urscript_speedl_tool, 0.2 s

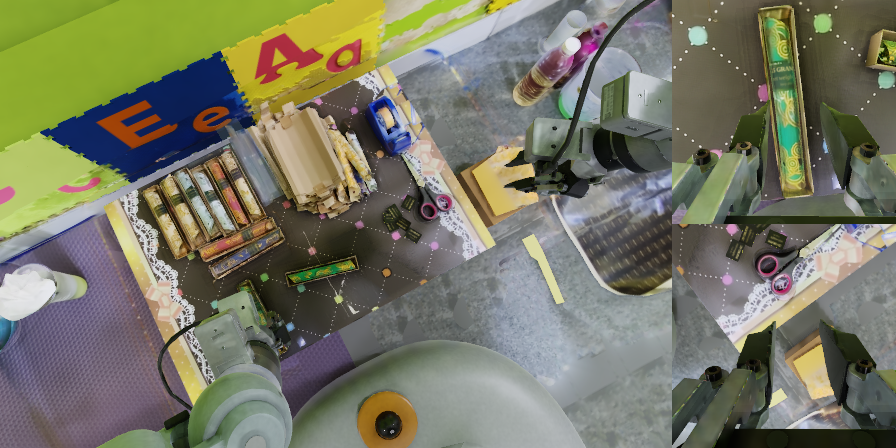R 241 581 166, -34 94 6, 14 -2 99, 28. L -125 715 -36, -11 95 28, 92 -1 38, 31. Camera 753, 0 99 16, 100 0 0

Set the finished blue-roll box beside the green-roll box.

speedl(in_tool([0.000, 0.000, 0.000, 0.00, 0.00, 0.00]), a=5) # right
rq_move(178) # right
speedl(in_tool([0.100, -0.021, -0.004, -0.39, 0.02, 1.27]), a=5) # left
rq_move(167) # left
